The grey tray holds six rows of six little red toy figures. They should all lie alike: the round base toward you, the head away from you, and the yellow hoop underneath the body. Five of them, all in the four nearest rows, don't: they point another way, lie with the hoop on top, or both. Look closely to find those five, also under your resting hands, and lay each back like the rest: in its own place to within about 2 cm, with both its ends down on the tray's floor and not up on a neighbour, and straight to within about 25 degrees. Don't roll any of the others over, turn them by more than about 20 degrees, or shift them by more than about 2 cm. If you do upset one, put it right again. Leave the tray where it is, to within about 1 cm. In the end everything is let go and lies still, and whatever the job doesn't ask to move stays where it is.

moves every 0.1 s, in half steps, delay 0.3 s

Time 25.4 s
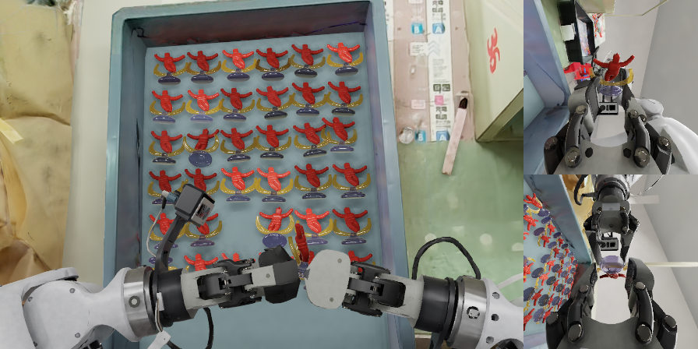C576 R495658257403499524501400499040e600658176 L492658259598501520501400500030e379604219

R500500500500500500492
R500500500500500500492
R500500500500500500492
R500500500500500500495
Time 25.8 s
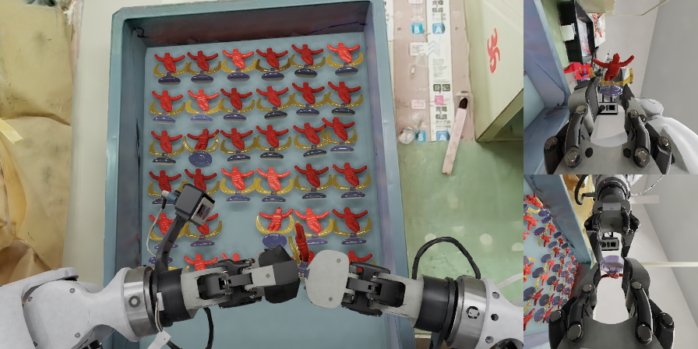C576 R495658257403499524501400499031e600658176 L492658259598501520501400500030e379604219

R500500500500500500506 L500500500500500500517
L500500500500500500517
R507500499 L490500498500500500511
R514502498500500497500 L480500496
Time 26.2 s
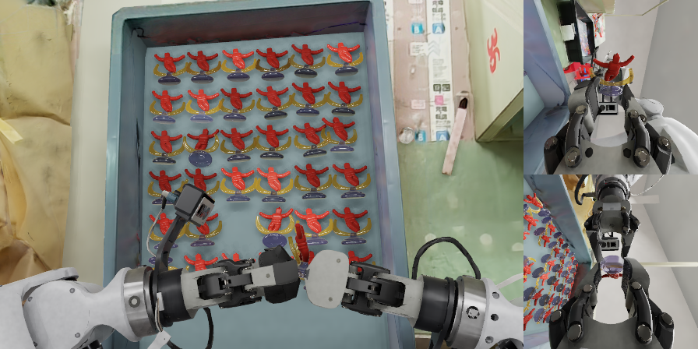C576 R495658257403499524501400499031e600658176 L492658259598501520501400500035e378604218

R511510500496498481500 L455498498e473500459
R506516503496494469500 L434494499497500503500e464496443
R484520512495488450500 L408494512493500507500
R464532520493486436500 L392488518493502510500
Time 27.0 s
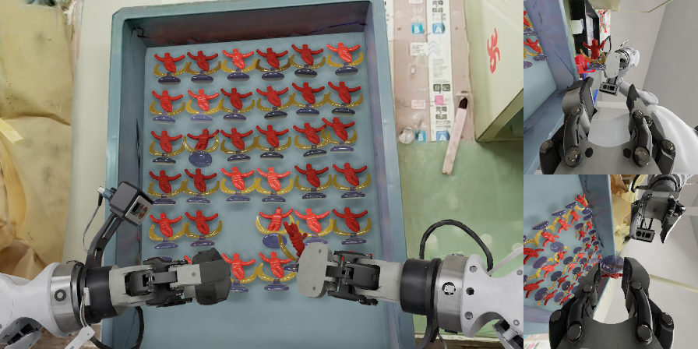C576 R491669259414549513452413506031e599652198 L467657260598510516509401507046e370600203

R434578534514484421500 L438486522495502507500
R454606551521486407500e316244672 L458490517
R469612558525488409500e280294610 L481494509e498508491
R476600563530488421500e272360547 L494496505e498508491
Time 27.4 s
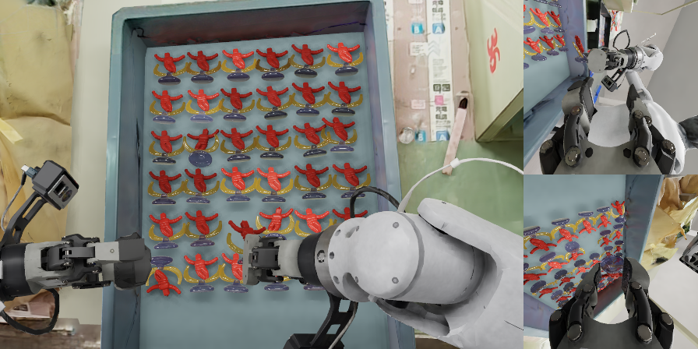C576 R475681262442581504419442500030e581633230 L448654264597519513517402514046e367597195

R481554542522490456500
R483530511508494482500
R496516504502498493500
R499506499e485488498
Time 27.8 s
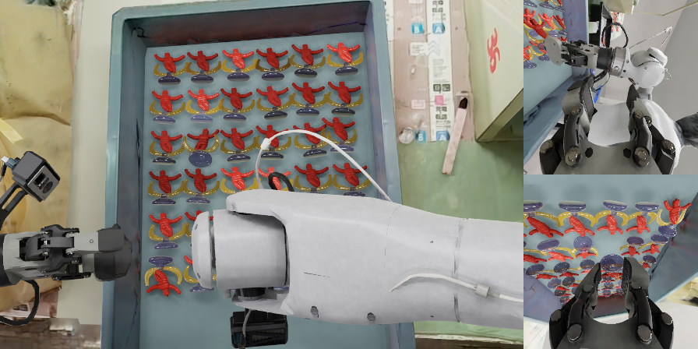C576 R469699270486598512401487489030e552607247 L446654266597519513517402514046e367598194

Re492488500
R501500504
hold
hold
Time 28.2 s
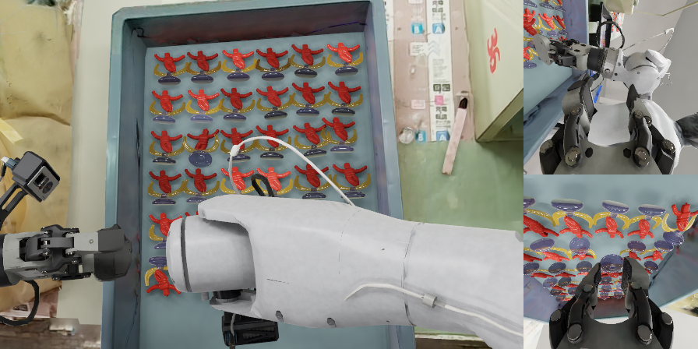C576 R469701270489599513401490488030e545605246 L446654266597519513517402513046e367598194

hold
hold
R501508501
R504516502501498499500
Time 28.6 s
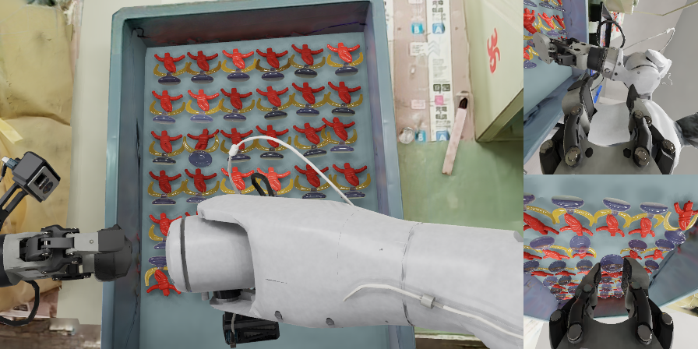C576 R469701271489598513401490488030e544605246 L446654266597519513517402513046e367598194

R507534502501496499500
R506546500500494500500e478498496
R507550499e473498495
R508540506
R503528503
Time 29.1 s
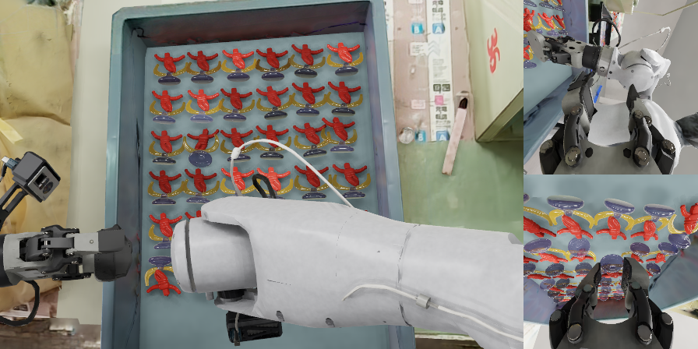C576 R469708270487598512402489486030e543606245 L446654266597519513517402513046e367598194

R501518499
R500508500501500499514
R500502500501500499512
R501500499500500500507e492488500
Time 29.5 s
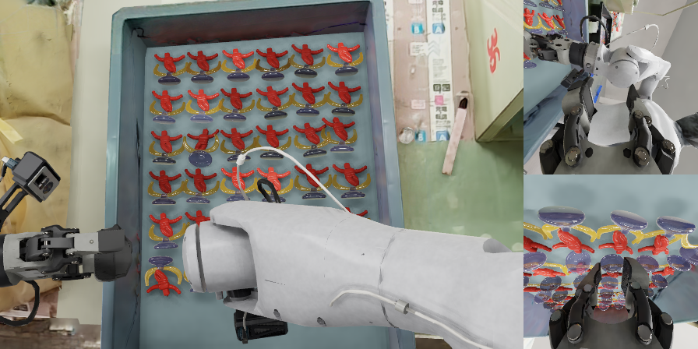C576 R470713271488598513402490485030e540607245 L446654266597519513517402513046e367598194

Re492488500
hold
hold
hold
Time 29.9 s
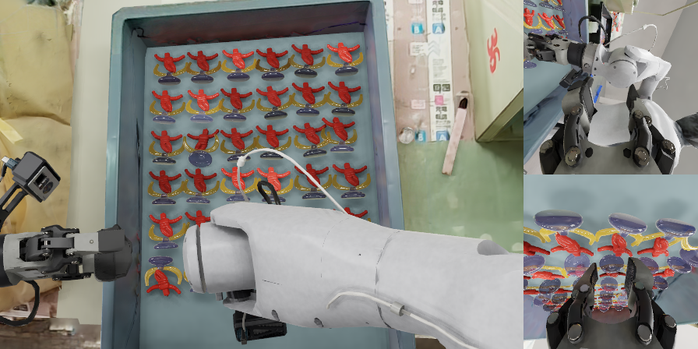C576 R470714271488598514402491485041e539607244 L446654266597519513517402513046e367598194

hold
R500494500
R501488499
R507472499500502500500
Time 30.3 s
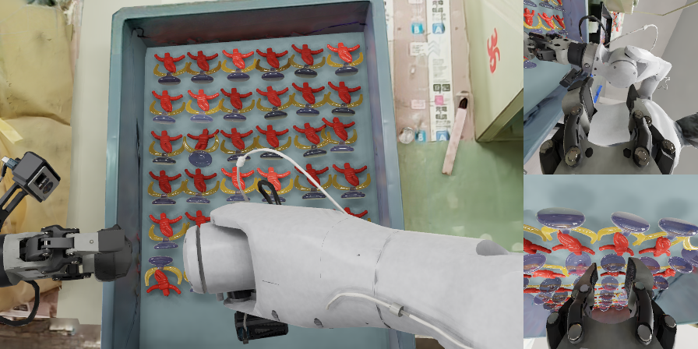C576 R470714271489598513402491485041e539606245 L446654266597519513517402513046e367598194

R513460502497504500500
R529454511492512500500e521452505
R545454516489518500500e527448505
R554468526492518497500
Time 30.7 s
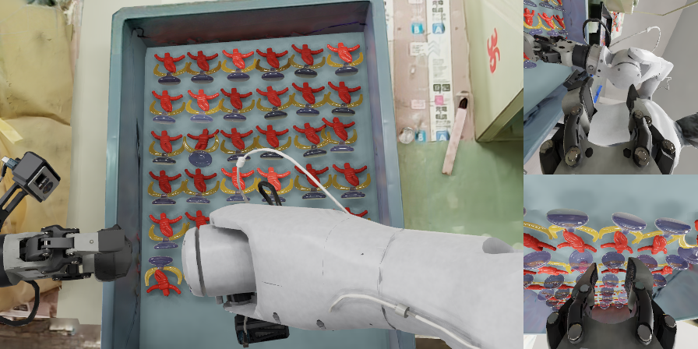C576 R471709270489599513401491486041e541602245 L446654266597519513517402513046e367598194

R553484525490520498500
R538500517493514498500
R525506512496508498500e493484498
R511506506e486484497
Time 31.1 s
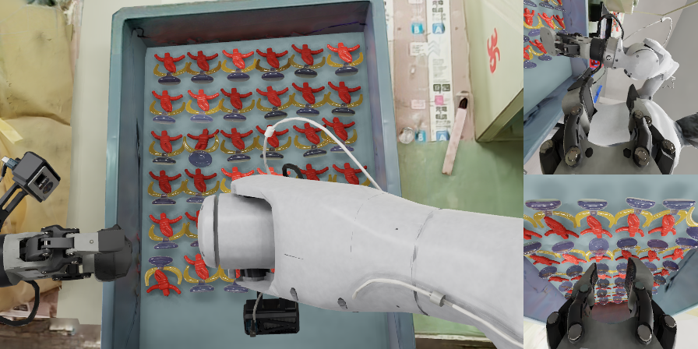C576 R480703273491599506400491499041e545596246 L446654266597519513517402513046e367598194

R507500510
R501498504
hold
hold
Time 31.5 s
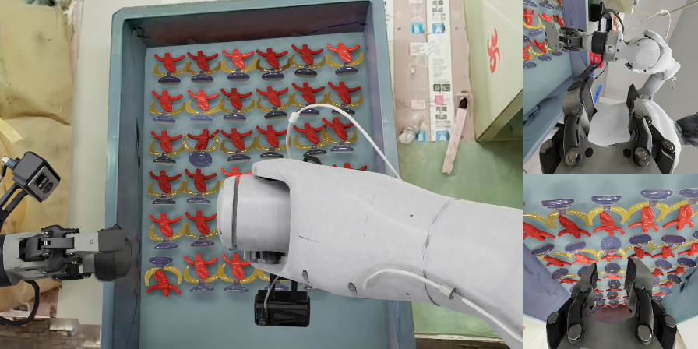C576 R483704274492600504400492503041e546594246 L446654266597519513517402513046e367598194

hold
R503510503
R503522503499502501500
R503540503
R501554501499502499500
R500546497e478526496
R497534497e480516496
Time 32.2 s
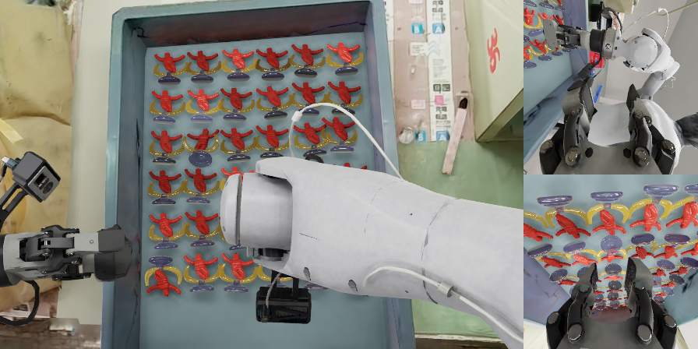C576 R483707275491600504400491503041e545596246 L446654266597519513517402513046e367598194

R499516501500500500495
R500506500500500500495
R500502500500500500492
R500502500500500500492
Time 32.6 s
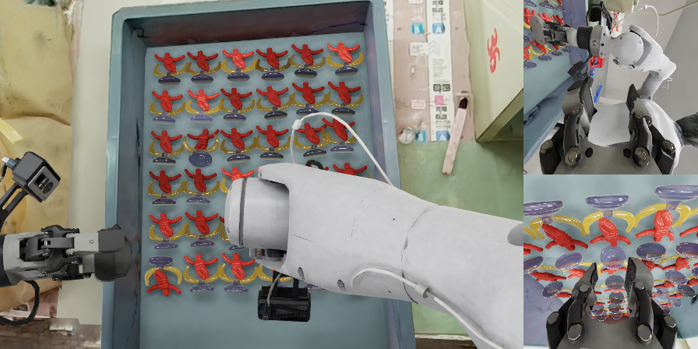C576 R483714275492600503400492504040e542601245 L446654266597519513517402513046e367598194

R500500500500500500492
R500500500500500500492
R500500500500500500492
R500500500500500500495
